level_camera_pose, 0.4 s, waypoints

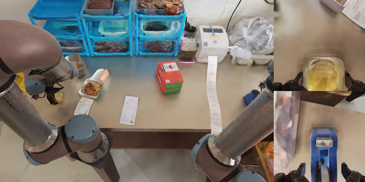R 665 799 523, -5 97 25, -99 -1 -16, 79. L -480 833 581, 0 100 1, 38 1 -92, 87. Camera 852, 0 80 60, 100 1 0
R666700381495597525401499484079 L380708395500600501538501408087

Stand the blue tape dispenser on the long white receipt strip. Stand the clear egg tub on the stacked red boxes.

R666702380495597525401499484080 L380709395500600500538500408087
